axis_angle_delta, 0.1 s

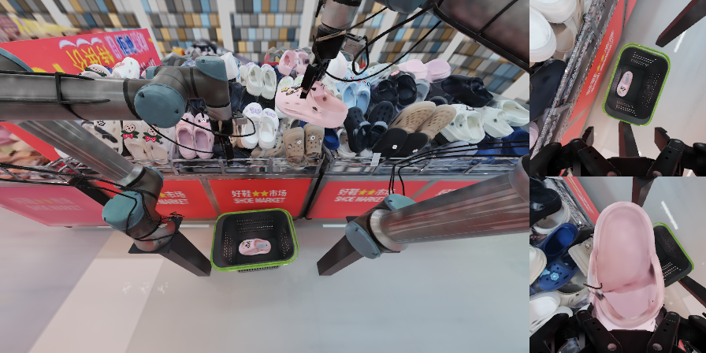R 303 -153 1216, 20 14 -97, -83 56 -10, 80. L 208 153 1005, -2 5 -100, -92 -40 0, 88. Camera -263 0 1399, 68 0 -73, 0 -100 0

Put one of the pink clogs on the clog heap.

right position: 7.5 -8.4 2.9; rotation: 0.28 -0.20 -0.94 10.7; gripper: 4.0
left position: -2.6 -3.3 -11.1; rotation: 0.24 0.08 -0.97 6.2
